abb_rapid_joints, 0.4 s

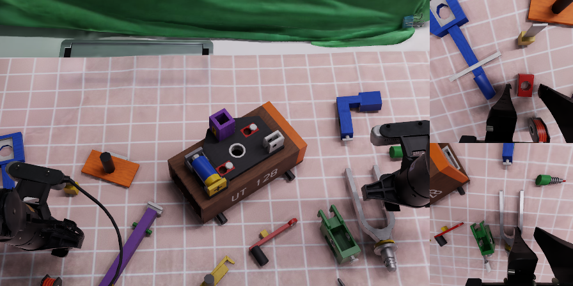R joints 4 101 -64 2 46 -4, 362 -258 63, 19 3 -98, 14 -99 -1, 34. L joints -2 93 -43 -8 29 16, 303 281 23, 24 -6 -97, -22 -98 1, 53. Camera -1 14 861, 49 1 -87, 3 -100 0
T_ROB_R: MoveAbsJ [3.8,101.2,-63.7,2.0,45.5,-3.7], vmax, fine, tool0;
T_ROB_R: g_MoveTo 34.2;
T_ROB_L: MoveAbsJ [-1.7,93.5,-42.9,-7.9,29.3,16.3], vmax, fine, tool0;
T_ROB_L: g_MoveTo 53.4;

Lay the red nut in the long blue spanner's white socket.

T_ROB_R: g_MoveTo 33.1;
T_ROB_L: MoveAbsJ [-2.1,94.4,-42.0,-8.3,27.2,17.0], vmax, fine, tool0;
T_ROB_L: g_MoveTo 53.7;
